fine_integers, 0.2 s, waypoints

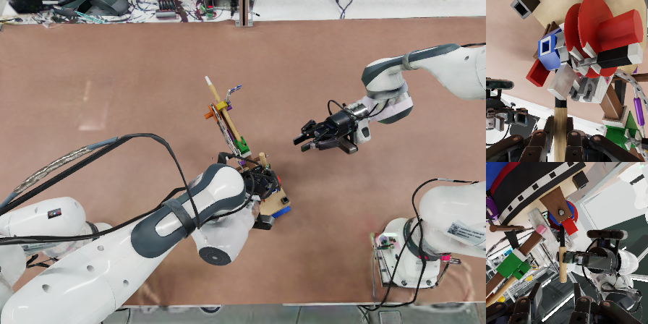R 267 -159 228, -46 89 1, -77 -40 50, 37. L 195 -44 221, 74 -37 -56, 19 91 -36, 14. Camera -85 18 1042, 34 0 -94, -1 -100 -1
26657,-15916,22841,-13579,14313,19033,3706,19487,-4404,22088,226,22161,-5167,1434

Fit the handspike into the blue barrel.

26683,-15864,22893,-13620,14306,18972,3700,19175,-4598,21502,132,22210,-5193,0
